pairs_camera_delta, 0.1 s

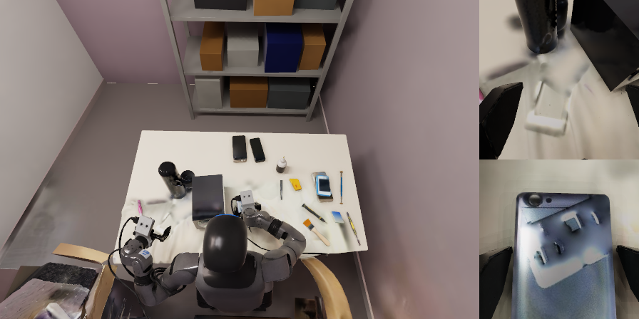R 28 205 1213, -11 -15 98, 98 -16 8, 81. L -300 241 1020, 31 -37 87, 93 31 -20, 82. Camera 1180, 0 -48 -88

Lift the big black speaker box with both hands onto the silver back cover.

R: position x=-1 y=-2 z=-4 rotation rx=+0.2 ry=-0.2 rz=+0.0 grip=+1 | L: position x=+0 y=+0 z=+0
